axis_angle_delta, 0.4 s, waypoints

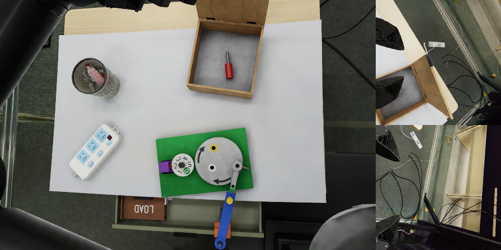R 486 -335 195, 79 22 -57, 27 -96 0, 92. L 480 336 304, 41 -15 -90, -52 -85 -10, 47. Camera 147 216 865, 10 17 -98, 3 -99 -17

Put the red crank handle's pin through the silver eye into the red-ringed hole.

left position: -6.2 1.3 -2.0; rotation: 0.13 -0.31 -0.94 25.7; gripper: 4.4
